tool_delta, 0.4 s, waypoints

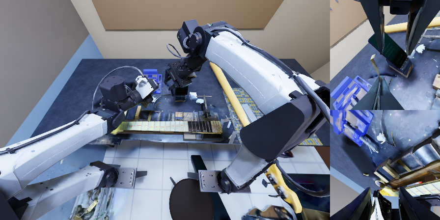R 11 353 333, -52 85 13, 48 41 -78, 36. L -50 365 322, 69 26 68, 58 38 -72, 1. Camera 570, -2 87 50, 100 2 0

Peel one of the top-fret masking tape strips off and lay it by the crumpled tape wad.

R507534475504511508501 L458470463514479476499
